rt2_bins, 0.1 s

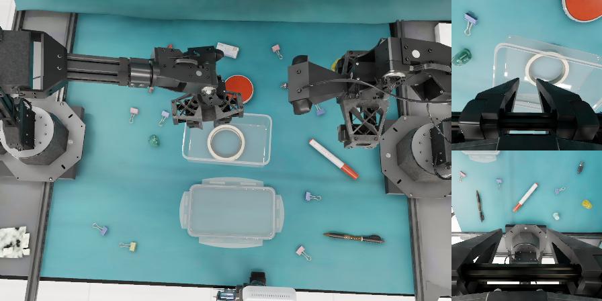R -3 -199 313, -1 -1 -100, 100 1 -1, 64. L 42 56 100, -8 3 -100, 17 -98 -5, 25. Camera -237 -1 969, 24 1 -97, 4 -100 0

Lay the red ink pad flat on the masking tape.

0 128 128 128 128 128 128 0 133 128 127 127 131 142 143
